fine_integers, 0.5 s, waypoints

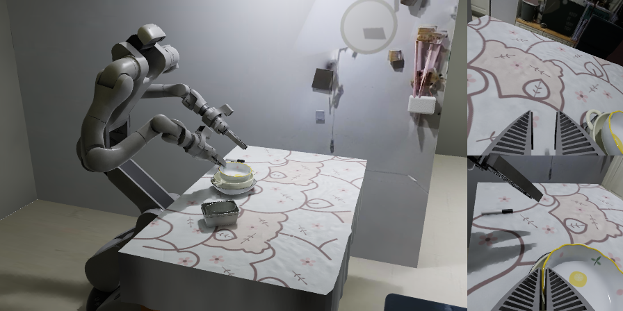R 276 124 101, 33 71 -62, 94 -32 14, 5. L 308 311 126, 80 -8 -59, 13 -94 32, 33. Camera 979 -1667 842, -32 88 -34, 94 34 0
27643,12358,10063,-19992,-15327,-10779,527,30795,31065,12635,25862,3895,12852,3258

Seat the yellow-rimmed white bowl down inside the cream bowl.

27560,12024,7288,-20089,-15309,-10724,0,30788,31062,12634,25868,3885,12853,3398
